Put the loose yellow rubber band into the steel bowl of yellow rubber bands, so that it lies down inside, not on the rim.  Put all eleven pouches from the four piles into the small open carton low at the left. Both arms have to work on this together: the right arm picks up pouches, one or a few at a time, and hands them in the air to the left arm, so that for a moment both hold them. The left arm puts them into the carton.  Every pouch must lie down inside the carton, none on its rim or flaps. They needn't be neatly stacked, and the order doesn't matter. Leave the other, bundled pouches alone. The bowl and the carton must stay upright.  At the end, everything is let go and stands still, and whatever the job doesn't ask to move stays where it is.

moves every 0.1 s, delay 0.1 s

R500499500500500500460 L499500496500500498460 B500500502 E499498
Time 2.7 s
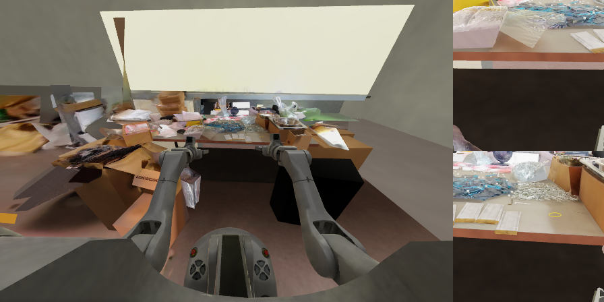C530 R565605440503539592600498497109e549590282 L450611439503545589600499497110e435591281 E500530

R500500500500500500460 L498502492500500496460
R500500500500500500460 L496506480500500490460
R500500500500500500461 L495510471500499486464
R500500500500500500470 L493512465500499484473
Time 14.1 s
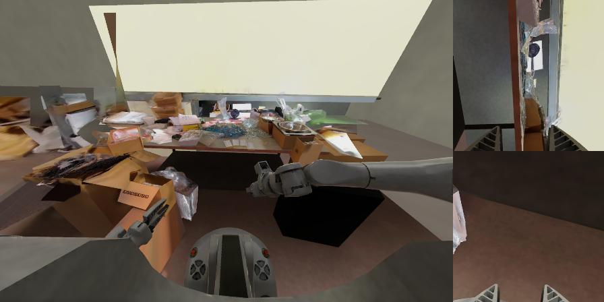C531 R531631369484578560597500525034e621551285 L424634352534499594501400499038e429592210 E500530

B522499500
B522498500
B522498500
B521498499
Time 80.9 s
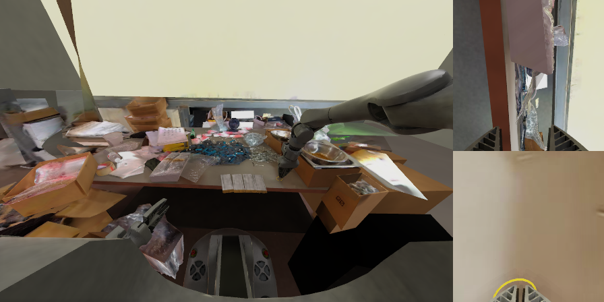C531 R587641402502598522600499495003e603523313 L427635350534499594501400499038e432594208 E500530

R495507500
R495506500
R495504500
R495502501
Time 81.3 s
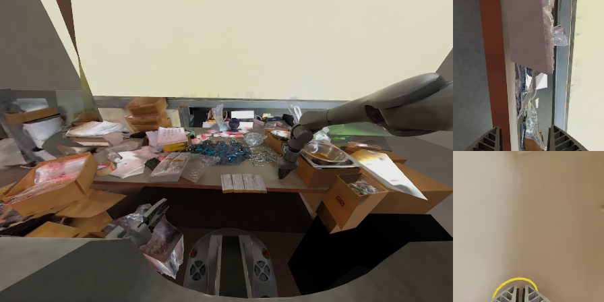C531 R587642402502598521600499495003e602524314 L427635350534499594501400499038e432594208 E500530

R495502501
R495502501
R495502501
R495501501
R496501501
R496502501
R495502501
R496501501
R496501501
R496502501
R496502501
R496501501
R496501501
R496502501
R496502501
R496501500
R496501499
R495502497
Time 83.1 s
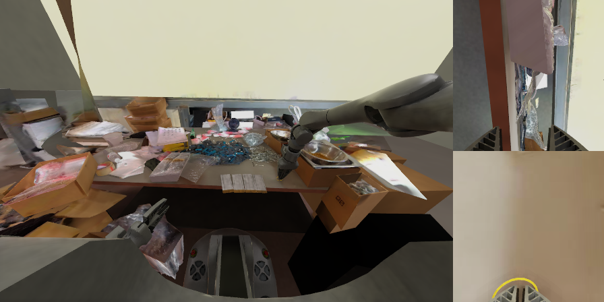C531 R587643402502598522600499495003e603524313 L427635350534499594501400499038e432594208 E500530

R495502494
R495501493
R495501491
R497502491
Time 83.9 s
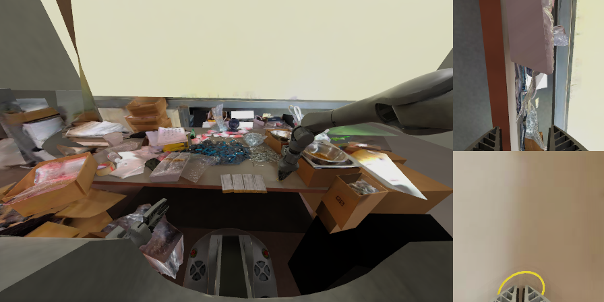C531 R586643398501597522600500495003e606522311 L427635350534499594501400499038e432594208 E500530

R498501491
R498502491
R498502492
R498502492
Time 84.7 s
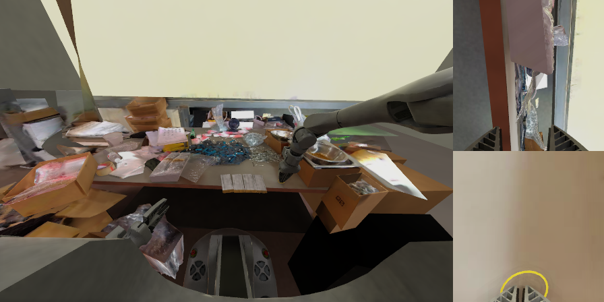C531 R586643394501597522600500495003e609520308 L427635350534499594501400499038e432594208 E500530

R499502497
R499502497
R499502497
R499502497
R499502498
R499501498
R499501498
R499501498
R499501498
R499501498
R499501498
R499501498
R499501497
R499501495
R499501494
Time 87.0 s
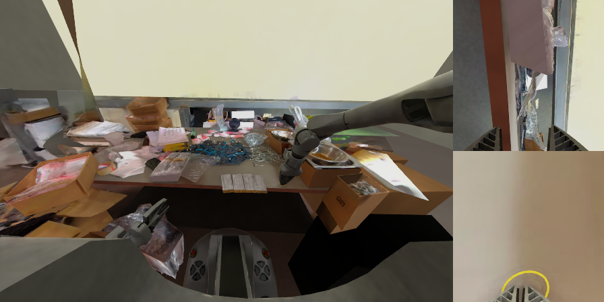C531 R585643388501598522600500495003e613519305 L427635350534499594501400499038e432594208 E500530

R500501493
R501501493
R501501493
R501501493
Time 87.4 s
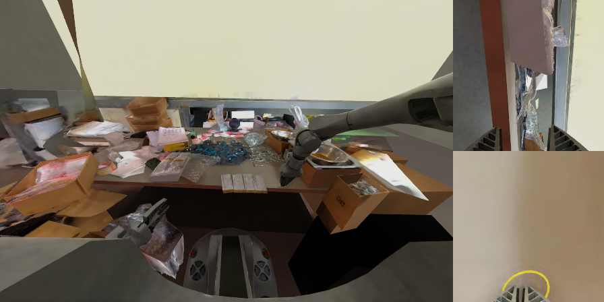C531 R585643386501598522600500495003e615518303 L427635350534499594501400499038e432594208 E500530

R501501493
R501501493
R501501493
R501501494
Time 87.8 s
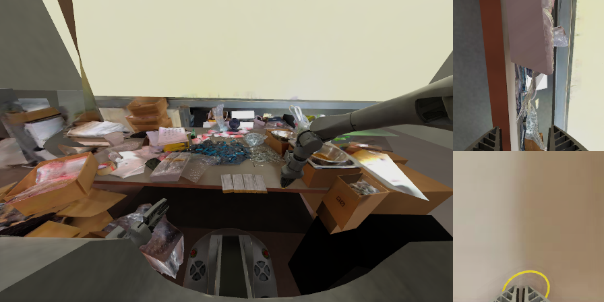C531 R585643383501598522600500495003e616518302 L427635350534499594501400499038e432594208 E500530

R501501496
hold
hold
hold
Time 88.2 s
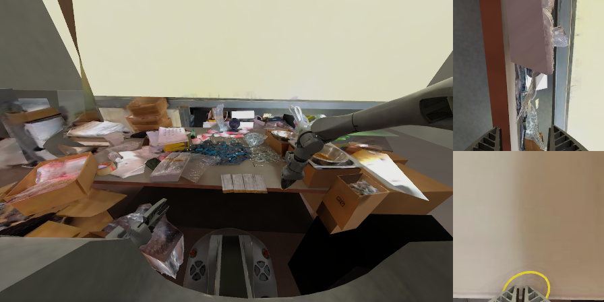C531 R585643382501598521600500495003e617517301 L427635350534499594501400499038e432594208 E500530

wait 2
R501496502
R501493504
R500486505
R499481507
R495483508502498500524
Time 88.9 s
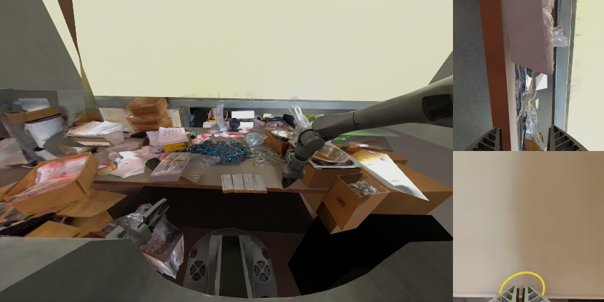C531 R586639383502598521600499496009e617516300 L427635350534499594501400499038e432594208 E500530

R492486508505496499524
R487490508509493498513
R484493508512490498500
R481495506513488498500
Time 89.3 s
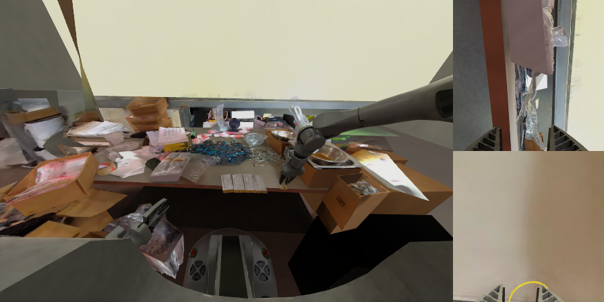C531 R581636385502594534600495508026e620515296 L427635350534499594501400499038e432594208 E500530

R480494507514488498500
R480494507514488498500
R480494507514488498500
R479494506514488497500
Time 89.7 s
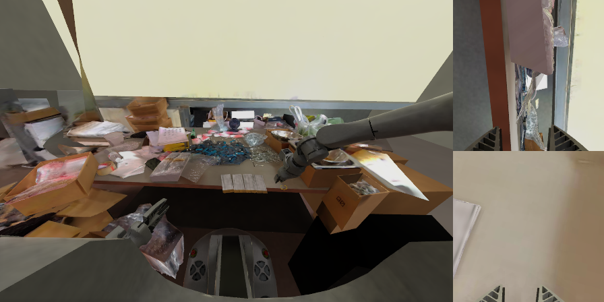C531 R574634388499585552596487524026e624517290 L426635350534499594501400499038e432594208 E500530

R480495506514488497500
R480497505513488498500
R480498503513488498500
R481498502513488497500
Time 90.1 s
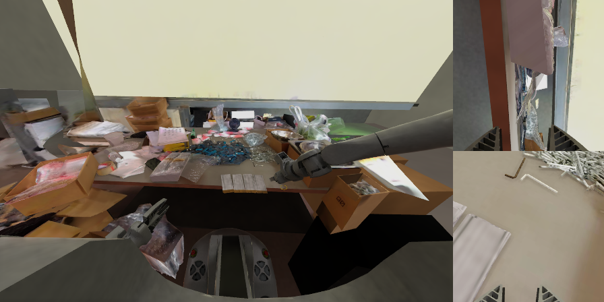C531 R567632391493575566590477536026e626520287 L426635350534499594501400499038e432594208 E500530

R483499500513488496500
R486500497513489494500e504516492
R487501494512490492500e503517494
R490504489511491491500
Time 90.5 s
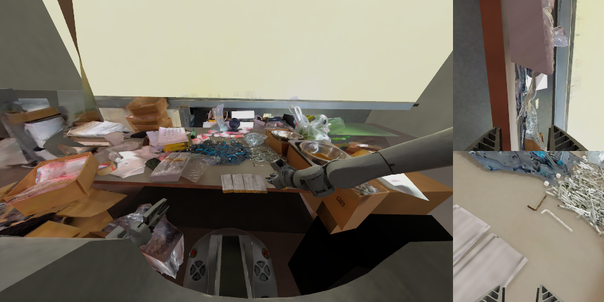C531 R561630390487560579579458545026e628525284 L426635350534499594501400499038e432594208 E500530

R493504487512492490500
R495505483511493489500
R494505482511493488500e500521497
R494506482511493487500e500525494
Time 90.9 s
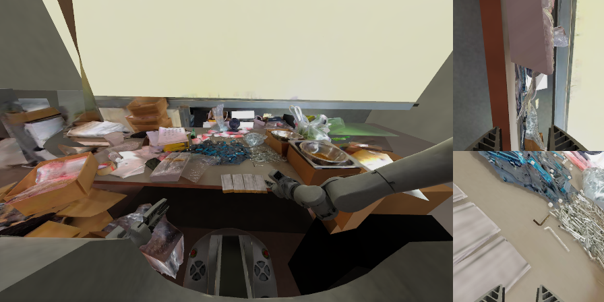C531 R559629385487546588565437542026e628533283 L426635350534499594501400499038e432594208 E500530

R499510479510494487500
R498509480511493487500
R498508481511494487500e505545461
R506518474509496487500
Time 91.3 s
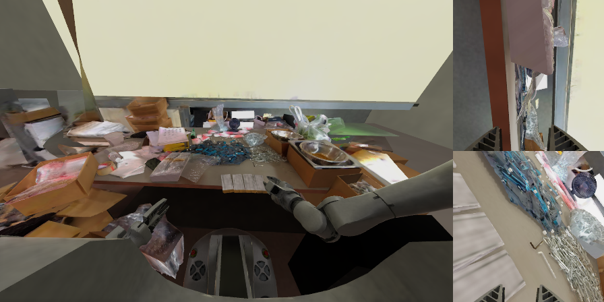C531 R556626382485531594551421534026e628543276 L426635350534499594501400499038e432594208 E500530

R506523470507495486500
R504520473508495486500
R503514477510495486500
R503519473509494486500
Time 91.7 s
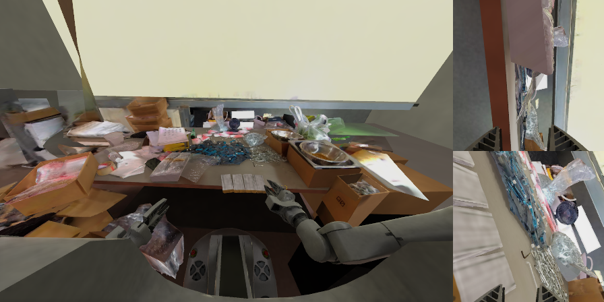C531 R556627374482518597532408523026e628556264 L426635350534499594501400499038e432594208 E500530

R502518474509494486500
R502517481510495487500
R500523482509494487500
R500522486504497492500
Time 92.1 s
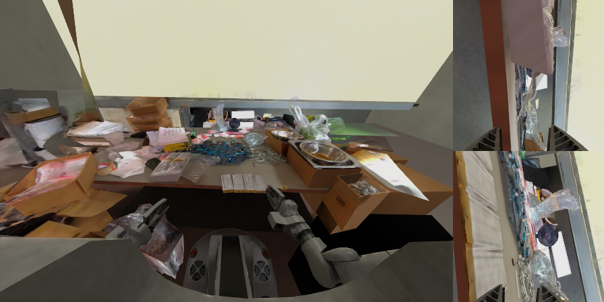C531 R555633367476506597511401509026e626565255 L426635350534499594501400499038e432594208 E500530

R501516494503498495500e494514489
R499512499504498496500
R500518496502498496500
R498510499503498497500
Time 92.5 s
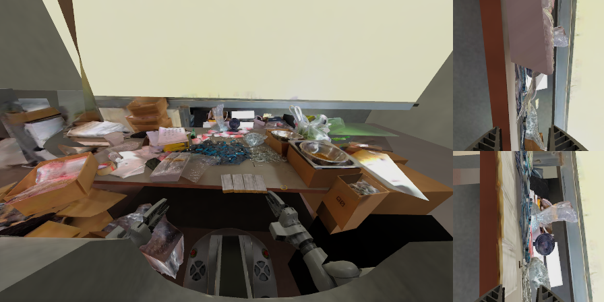C531 R555637365473503596506400505026e623570252 L426635350534499594501400499038e432594208 E500530

R499507501503499497500e494511491
R500507500e495510489
R500512496500499498500
R499511498501499497500
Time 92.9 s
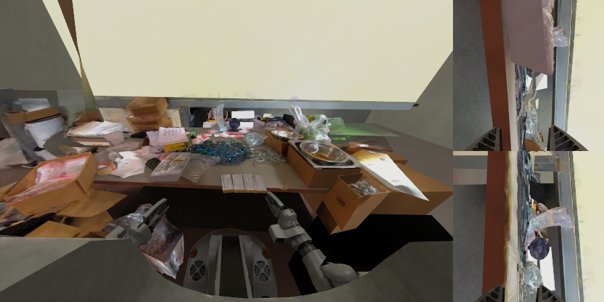C531 R555639365472501596502400502026e621574250 L426635350534499594501400499038e432594208 E500530

R500507501502499498500
R500503501e496507492
Re497504492
R500507496
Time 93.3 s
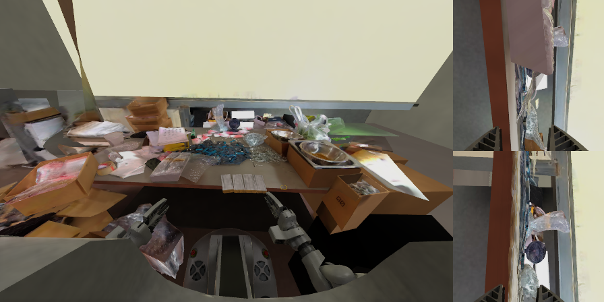C531 R555640366471499596500400499026e620576249 L426635350534499594501400499038e432594208 E500530

R500504499
R501503500
R501501502
hold
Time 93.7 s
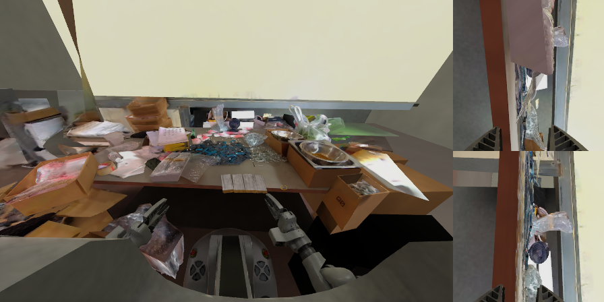C531 R554641365471500596500400500026e620576248 L426635350534499594501400499038e432594208 E500530

hold
hold
hold
hold
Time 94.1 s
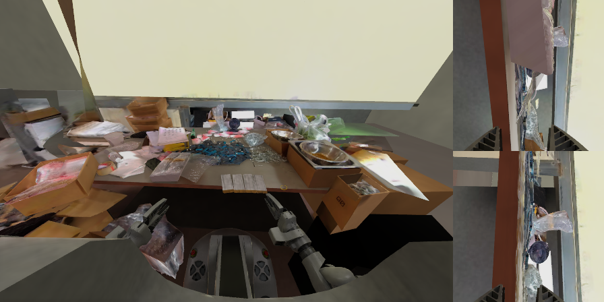C531 R555641366471500596500400500026e620576248 L426635350534499594501400499038e432594208 E500530

R499500504 L499498499
R497500507 L499495498
R494499515500501500500 L499493496
R492497522501502500500e490513501 L500493495
R492497526501503500500e487515500 L500496497
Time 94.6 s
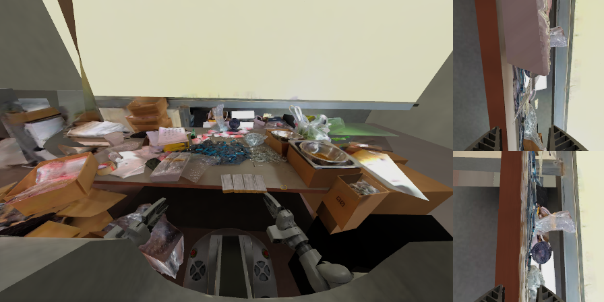C531 R552640373473499596501400499026e617579249 L426633349533499594501400499038e432593207 E500530

R491505518 L500498498
R492503513 Le495496495
R495497513501501499500 Le494496495
R497496508501501499479 L499502499
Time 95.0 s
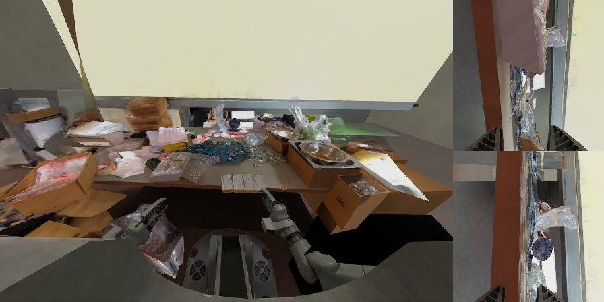C531 R550642377474500597501400501026e614582250 L426632349534499594501400498038e431593206 E500530

R499496504501500500479e497503497
R500497502501500500494e498502496
R499503497
R498502498
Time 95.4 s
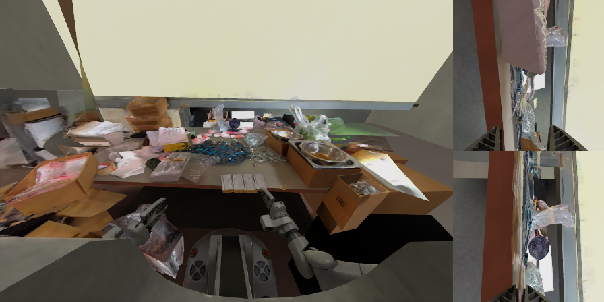C531 R550641379475499597501400500004e613583250 L426633349534499594501400499038e431592206 E500530

R499501499
hold
hold
R500494498
R501489496
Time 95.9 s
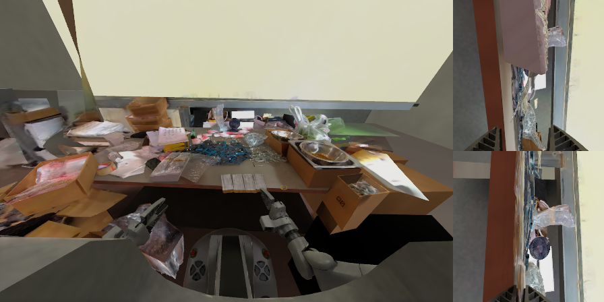C531 R550639378474499597500400499004e614582249 L426633349534499594501400499038e431592206 E500530

R493486491500498500500
R486486487500497500500
R476492485499495500500e502498490
R470497484499494500500e499502491
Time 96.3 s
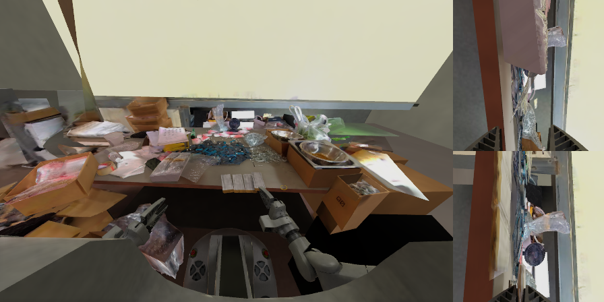C531 R544635374470499595500400499004e616581248 L426633349534499594501400499038e431592206 E500530

R471500484499494500500
R468500484500494500500
R467498485500494500500 Le495497497
R466497486500494501500 Le495497497
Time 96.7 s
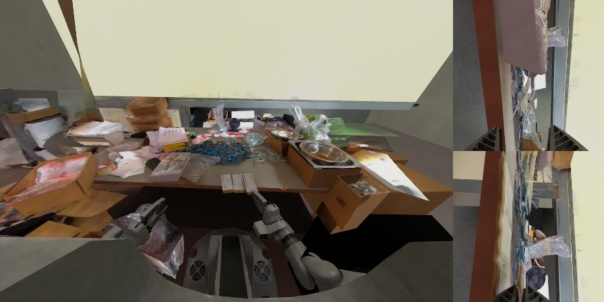C531 R531635367462500592499400500004e615582246 L426632349534498594500400498038e430592206 E500530

R466495487500494501500 L498502499
R466496487500493501500
R466495487500493501500
R465496486500493500500
